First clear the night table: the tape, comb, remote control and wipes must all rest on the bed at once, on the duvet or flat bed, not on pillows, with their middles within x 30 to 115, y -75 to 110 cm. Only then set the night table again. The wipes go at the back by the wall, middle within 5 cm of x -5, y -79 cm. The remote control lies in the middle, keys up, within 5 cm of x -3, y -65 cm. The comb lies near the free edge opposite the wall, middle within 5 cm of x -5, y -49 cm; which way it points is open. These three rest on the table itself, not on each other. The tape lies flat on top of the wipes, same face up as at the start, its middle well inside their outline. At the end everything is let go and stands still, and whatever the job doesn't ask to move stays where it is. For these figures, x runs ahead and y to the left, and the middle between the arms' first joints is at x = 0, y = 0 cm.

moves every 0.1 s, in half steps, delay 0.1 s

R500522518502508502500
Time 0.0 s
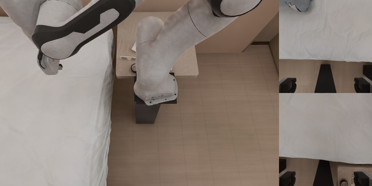C569 R430646341500600502498498600079e546561341 L435648176502600500495500600078e549561179

R498542538504516504500
R499564554508524506500
R503580566510528506500
R505588570510528504500
R505590570512526504500
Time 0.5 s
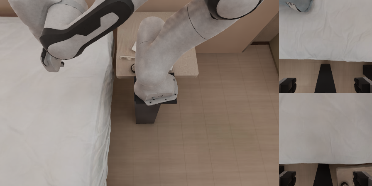C569 R430653348496600504508496600078e545561338 L435648176502600500495500600078e549561179

R505588570512526504500
R503586570514526504500
R503584572516528504500
R503582572516528504500
R505580572516526504500
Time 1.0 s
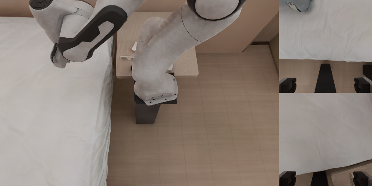C569 R431666361493599512526490596078e537558335 L435648176502600500495500600078e549561179

R505578572516526504500
R507578572516526504500
R507578570514526504500
R515580566510524502500
R521582562506524502500
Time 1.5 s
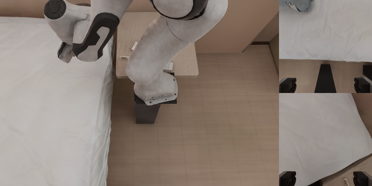C569 R433677376491596525542481589078e522555334 L435648176502600500495500600078e549561179

R535580552500522502500
R546578543496522502500
R558574531492520502500
R566570523490520502500
R572566515486518502500
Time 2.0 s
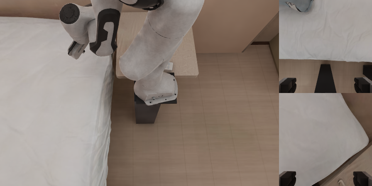C569 R441688386494595530554478581078e508554339 L435648176502600500495500600078e549561179

R576564511484516500500
R578560505482516500500
R580558499480516500500
R582556493480516500500
R584554489480514500500
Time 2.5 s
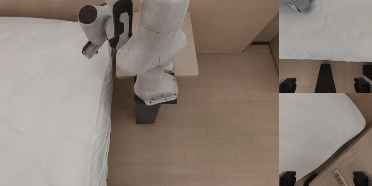C569 R456697390497597525562482577078e504555348 L435648176502600500495500600078e549561179

R586552485480514500500
R584550481478514500500
R584548477478514500500
R584546475478514500500
R582546471480514502500
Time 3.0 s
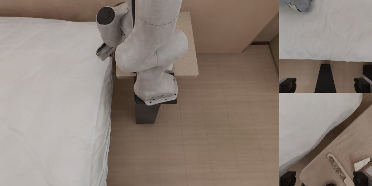C569 R472704388500599517567487573078e505556358 L435648176502600500495500600078e549561179

R582546471480514502500
R554536481484510502500
R546534481484510502500
R542532480484508502500
R542530478484508502500
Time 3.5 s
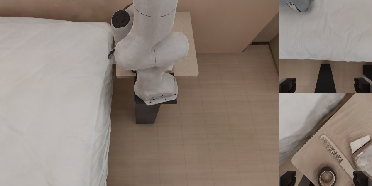C569 R486710384501599510572492569078e507558367 L435648176502600500495500600078e549561179

R530526482486506502500
R522524480488504502500
R518520480488502502500
R514518480490502502500
R514518482490502502500
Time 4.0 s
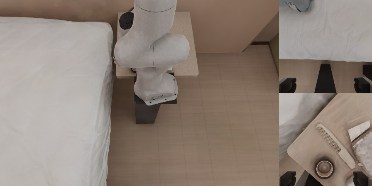C569 R492712381502600506574495567078e509560372 L435648176502600500495500600078e549561179

R514516482490502502500
R514516480490502502500
R514516480490502502500
R514516480490502504500
R508514482492502502500
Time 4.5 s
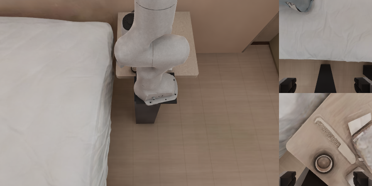C569 R495713379502600503575497566078e510561374 L435648176502600500495500600078e549561179

R504514486494502502500
R500512490494502502500
R498512492
R500512492
R500512494
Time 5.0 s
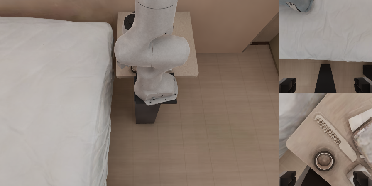C569 R496714378501600502575498566078e511562376 L435648176502600500495500600078e549561179

R500510494
R500508498
R500506502
hold
hold
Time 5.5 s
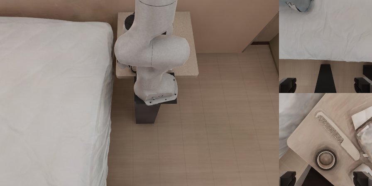C569 R496715377500600499576500565078e512563378 L435648176502600500495500600078e549561179

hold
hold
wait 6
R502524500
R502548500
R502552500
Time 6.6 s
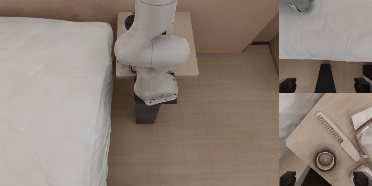C569 R496716378501600501575499566078e513564380 L435648176502600500495500600078e549561179

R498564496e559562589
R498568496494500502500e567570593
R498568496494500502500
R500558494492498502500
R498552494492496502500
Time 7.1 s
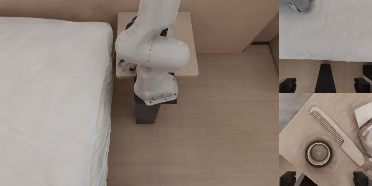C569 R497724378501600503577497564078e519570389 L435648176502600500495500600078e549561179

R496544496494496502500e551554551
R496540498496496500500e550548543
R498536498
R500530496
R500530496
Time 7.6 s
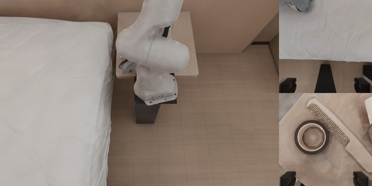C569 R497730378500600502577499564078e525577396 L435648176502600500495500600078e549561179

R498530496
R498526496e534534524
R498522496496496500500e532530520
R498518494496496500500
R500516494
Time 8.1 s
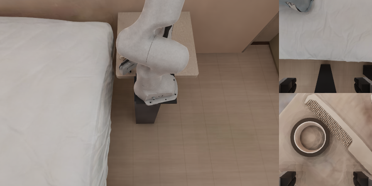C569 R496732378500600502577499564078e528580399 L435648176502600500495500600078e549561179

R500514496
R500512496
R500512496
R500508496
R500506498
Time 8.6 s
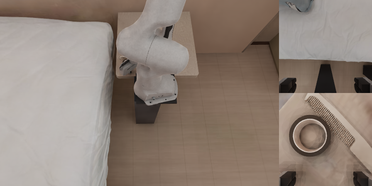C569 R497733378500600501576499565078e530582400 L435648176502600500495500600078e549561179

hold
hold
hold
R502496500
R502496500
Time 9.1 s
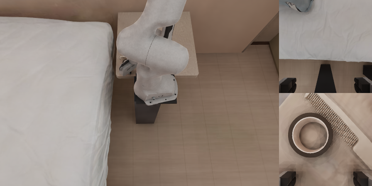C569 R496734377500600500576500565078e531583400 L435648176502600500495500600078e549561179

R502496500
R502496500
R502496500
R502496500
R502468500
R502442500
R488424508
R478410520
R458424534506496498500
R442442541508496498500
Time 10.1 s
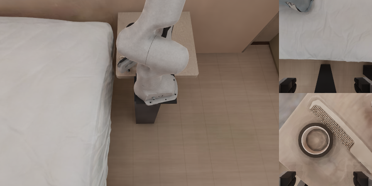C569 R494728379499600497577502564078e527577396 L435648176502600500495500600078e549561179

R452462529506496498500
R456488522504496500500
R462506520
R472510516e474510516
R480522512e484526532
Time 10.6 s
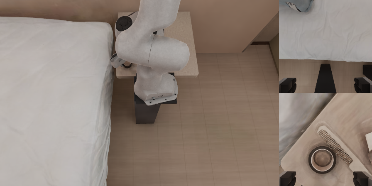C569 R487723384501600501576499565078e517571391 L435648176502600500495500600078e549561179

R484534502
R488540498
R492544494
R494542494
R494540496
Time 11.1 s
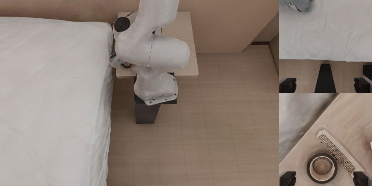C569 R485727386502600501575498566078e516574395 L435648176502600500495500600078e549561179

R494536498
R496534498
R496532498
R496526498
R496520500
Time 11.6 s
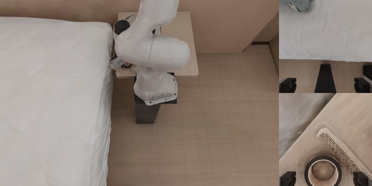C569 R485731385502600500575498566078e517579399 L435648176502600500495500600078e549561179

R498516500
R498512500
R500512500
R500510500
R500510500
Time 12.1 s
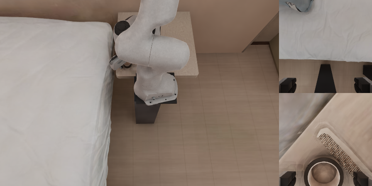C569 R484732385502600500575499566078e518580401 L435648176502600500495500600078e549561179

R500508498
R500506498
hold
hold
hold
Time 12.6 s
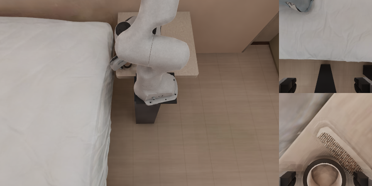C569 R484734385500600499576500565078e518582402 L435648176502600500495500600078e549561179

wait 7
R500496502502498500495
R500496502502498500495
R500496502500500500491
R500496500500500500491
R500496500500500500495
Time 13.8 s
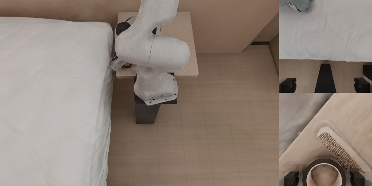C569 R484734385500600500575500566065e519582402 L435648176502600500495500600078e549561179

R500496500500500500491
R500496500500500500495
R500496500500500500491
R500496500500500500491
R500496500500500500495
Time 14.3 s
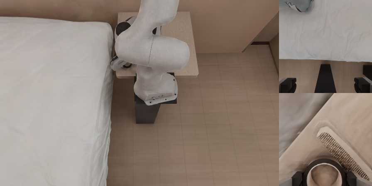C569 R484734385500600500575500566053e518582402 L435648176502600500495500600078e549561179

R500496500500500500495
R496468500500500500495
R494438500500500500506
R478416502502502496500
R466404504506502492500
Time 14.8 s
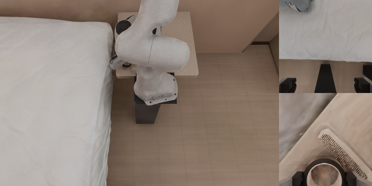C569 R483731385499600498576502565052e517579399 L435648176502600500495500600078e549561179

R446410503510504488500
R432418501514504486500
R426428497516504486500
R424434493518504488500
R426438487516506494500
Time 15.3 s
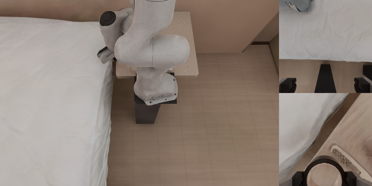C569 R472717387505600503580494560052e504565380 L435648176502600500495500600078e549561179

R430440485516508498500
R434448473512510502500
R436456461508512506500
R435472447500512510500
R433484437492514510500
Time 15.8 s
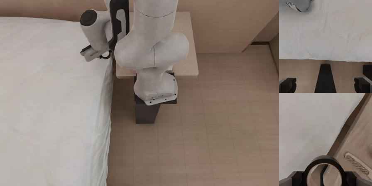C569 R456707383504599511585491552052e498558362 L435648176502600500495500600078e549561179

R431496433486516508500
R427502431482514506500
R427506427482514504500
R427510423482514502500
R429514417484516502500
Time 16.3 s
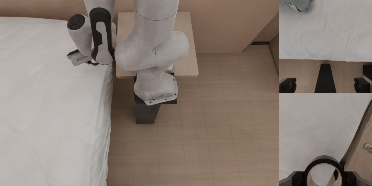C569 R444705372500600505590497543052e494557355 L435648176502600500495500600078e549561179

R429518411486520500500
R435526407488522498500
R443532413490520496500
R459532436490514496500
R471540456490510496500
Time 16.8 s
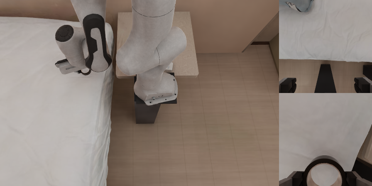C569 R434705358498600504595501532052e490558355 L435648176502600500495500600078e549561179

R476546470492508494500e435534545
R480550478492506494500e434536543
R482550478492504494500
R484548478492502496500
R486546482492502498500
